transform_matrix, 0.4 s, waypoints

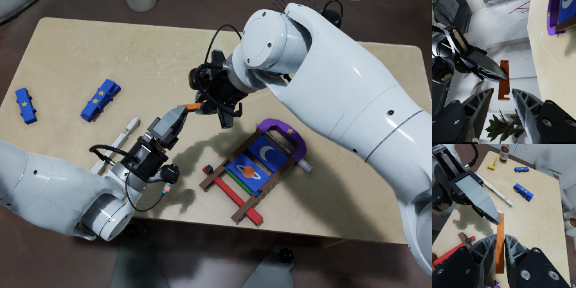R 510 24 188, 3 53 -85, 93 29 21, 11. L 494 61 183, 87 -47 17, 21 4 -98, 33. Camera 181 -62 745, 41 7 -91, 17 -99 0
right matrix: -0.355 0.934 0.031 0.510 0.796 0.285 0.533 0.024 0.489 0.214 -0.845 0.188; gripper: 0.011
left matrix: -0.448 0.206 0.870 0.494 -0.884 0.038 -0.465 0.061 -0.129 -0.978 0.166 0.183; gripper: 0.033

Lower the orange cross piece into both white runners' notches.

right matrix: -0.357 0.934 0.029 0.510 0.796 0.287 0.533 0.024 0.489 0.214 -0.846 0.188; gripper: 0.000
left matrix: -0.447 0.208 0.870 0.486 -0.885 0.038 -0.464 0.066 -0.130 -0.977 0.167 0.182; gripper: 0.036
